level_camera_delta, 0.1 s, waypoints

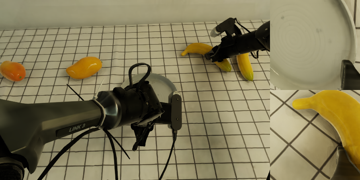R 253 557 599, -43 74 52, 77 0 64, 35. L 3 530 316, 2 92 40, -9 40 -91, 18. Camera 579, -3 78 62, 100 4 0

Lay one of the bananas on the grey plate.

R502466496500500500465 L501480496500499499501
